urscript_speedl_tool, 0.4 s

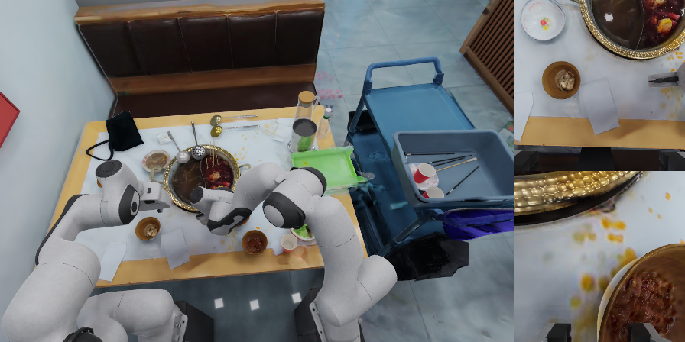R -167 1207 519, 31 95 7, 93 -32 21, 36. L -414 902 418, 2 100 0, 99 -2 11, 78. Camera 1258, -2 84 54, 100 2 0

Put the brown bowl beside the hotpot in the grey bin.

speedl(in_tool([-0.002, 0.000, 0.002, 0.00, 0.00, 0.00]), a=5) # right
rq_move(255) # right
speedl(in_tool([0.000, 0.000, 0.000, 0.00, 0.00, 0.00]), a=5) # left
rq_move(0) # left
